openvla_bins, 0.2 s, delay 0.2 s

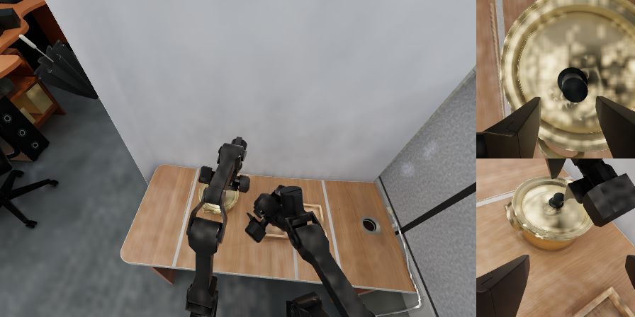R 61 162 744, -54 -11 83, 63 -70 32, 68. L -70 114 868, -30 51 81, 95 24 20, 40. Camera 880, 3 -62 -78

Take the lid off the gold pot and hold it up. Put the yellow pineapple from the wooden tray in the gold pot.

128 128 128 128 128 128 202 127 128 114 128 128 128 120
